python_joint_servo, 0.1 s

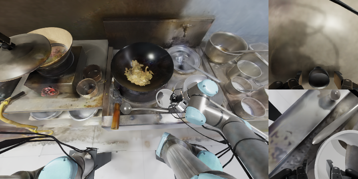R joints 61 -106 149 -135 -80 16, 332 -289 56, 12 12 -99, 70 70 17, 42. L joints 113 -78 78 -109 -98 22, 571 651 367, 35 0 -94, 1 100 0, 68. Camera 80 4 753, 48 -3 -88, -4 -100 1
right.servo_j([1.058, -1.850, 2.596, -2.361, -1.403, 0.276])
right.gripper.move(0.042)
left.servo_j([1.974, -1.356, 1.363, -1.906, -1.708, 0.386])
left.gripper.move(0.068)

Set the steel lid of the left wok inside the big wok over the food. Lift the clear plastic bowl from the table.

right.servo_j([1.061, -1.849, 2.596, -2.362, -1.404, 0.277])
right.gripper.move(0.037)
left.gripper.move(0.064)
